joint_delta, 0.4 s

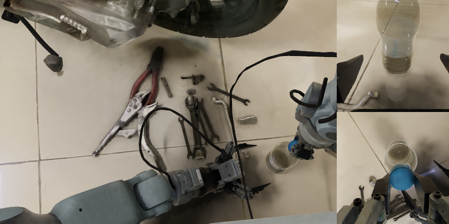R joints 44 87 -153 113 -68 -4 -7, 288 -239 183, 0 1 -100, -90 44 0, 30. L joints 42 -69 58 -64 -25 -22 8, 271 -184 85, 20 -91 -36, -98 -21 0, 94. Camera 101 58 1202, 28 -3 -96, -10 -100 0

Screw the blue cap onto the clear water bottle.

R500500500500500500500470 L494432499577497497508494
